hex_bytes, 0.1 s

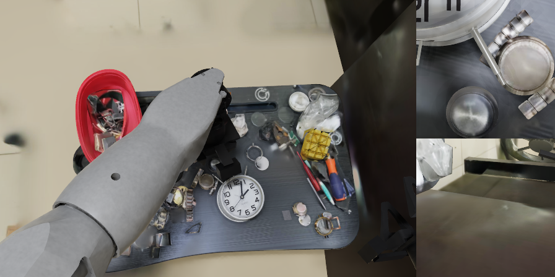R 400 584 83, -10 37 92, -5 -93 37, 89. L 85 754 190, 12 94 -31, -93 0 -36, 44. Camera 806, 10 95 29, 99 -10 0

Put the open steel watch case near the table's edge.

8008008008008008000268127F9822800800800866
